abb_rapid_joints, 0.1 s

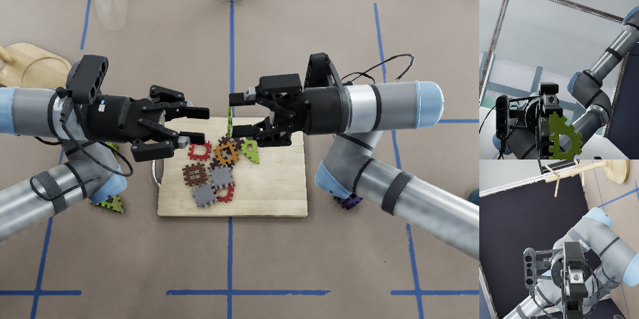R joints 39 -45 56 42 119 134, 458 -12 300, -7 100 2, -26 0 -97, 73. L joints -39 -134 -57 -226 -119 -45, 444 37 296, -9 -100 1, -96 9 25, 49. Camera 195 -17 815, 35 -1 -94, -1 -100 1
T_ROB_R: MoveAbsJ [38.9,-45.3,56.2,42.4,119.1,134.0], vmax, fine, tool0;
T_ROB_R: g_MoveTo 72.8;
T_ROB_L: MoveAbsJ [-38.9,-133.6,-57.3,-226.2,-119.0,-45.2], vmax, fine, tool0;
T_ROB_L: g_MoveTo 49.2;

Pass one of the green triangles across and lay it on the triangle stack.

T_ROB_R: g_MoveTo 58.5;
T_ROB_L: MoveAbsJ [-37.7,-135.7,-58.1,-222.3,-118.0,-43.1], vmax, fine, tool0;
T_ROB_L: g_MoveTo 49.3;
